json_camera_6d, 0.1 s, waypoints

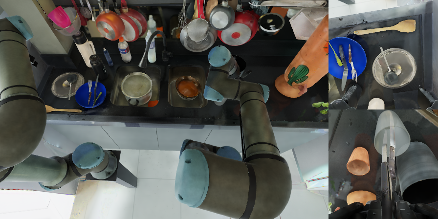R 365 -166 889, 54 8 84, -49 -78 39, 16. L -645 -217 829, 6 25 96, -98 -18 11, 87. Camera 972, -2 -47 -88
{"right": {"position": [0.365, -0.166, 0.889], "rotation": [-0.684, 0.618, 0.387, -0.486, -0.782, 0.390], "gripper": 0.016}, "left": {"position": [-0.645, -0.217, 0.829], "rotation": [-0.199, 0.951, -0.238, -0.978, -0.177, 0.111], "gripper": 0.087}}

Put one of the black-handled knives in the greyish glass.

{"right": {"position": [0.365, -0.142, 0.930], "rotation": [-0.685, 0.638, 0.352, -0.487, -0.760, 0.430], "gripper": 0.000}, "left": {"position": [-0.644, -0.218, 0.829], "rotation": [-0.200, 0.950, -0.238, -0.978, -0.178, 0.111], "gripper": 0.087}}
